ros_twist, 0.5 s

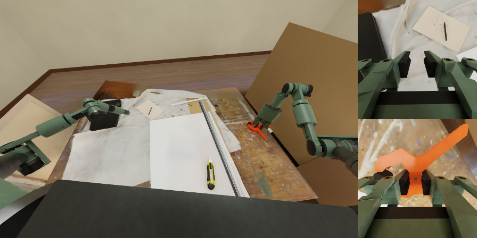R 673 -494 58, -1 0 -100, -56 -83 1, 21. L 705 487 117, 57 -5 -82, -9 -100 -1, 27. Base. Head 5 50. Camera 104 4 778, 65 8 -76, 9 -100 -3

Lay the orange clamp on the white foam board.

right_twist: {linear: {x: -0.026, y: 0.138, z: 0.007}, angular: {x: 0.00, y: -0.02, z: -0.03}}
right_gripper: {position: 0.000}
left_twist: {linear: {x: 0.000, y: 0.000, z: 0.000}, angular: {x: 0.00, y: 0.00, z: 0.00}}
left_gripper: {position: 0.028}
cmd_vel: {linear: {x: 0.000, y: 0.000}, angular: {z: -0.002}}
head: {pan: 0.00, tilt: 0.00}
